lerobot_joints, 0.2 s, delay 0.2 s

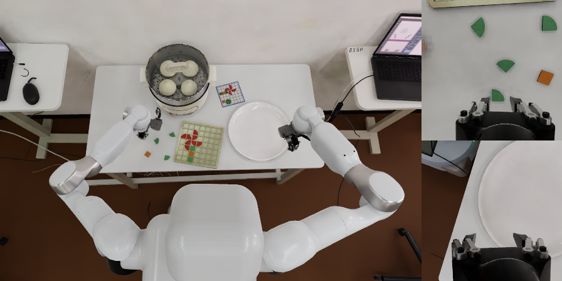R joints 15 25 -67 90 -4 -7 -69, 447 -368 129, 0 0 -100, 94 35 0, 70. L joints 10 -46 40 -79 29 20 77, 502 306 32, 3 15 -99, -98 20 0, 38. Camera 49 -21 1396, 30 0 -95, 2 -100 1
{"right_j1.pos": 15.2, "right_j2.pos": 24.7, "right_j3.pos": -67.0, "right_j4.pos": 89.8, "right_j5.pos": -3.7, "right_j6.pos": -7.0, "right_j7.pos": -69.1, "right_grip.pos": 78, "left_j1.pos": 10.5, "left_j2.pos": -45.8, "left_j3.pos": 40.2, "left_j4.pos": -78.8, "left_j5.pos": 29.5, "left_j6.pos": 20.1, "left_j7.pos": 77.3, "left_grip.pos": 42}

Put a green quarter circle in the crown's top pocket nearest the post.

{"right_j1.pos": 15.2, "right_j2.pos": 24.6, "right_j3.pos": -66.9, "right_j4.pos": 89.9, "right_j5.pos": -3.7, "right_j6.pos": -7.0, "right_j7.pos": -69.1, "right_grip.pos": 78, "left_j1.pos": 10.2, "left_j2.pos": -45.8, "left_j3.pos": 40.1, "left_j4.pos": -77.4, "left_j5.pos": 29.3, "left_j6.pos": 19.1, "left_j7.pos": 76.9, "left_grip.pos": 41}
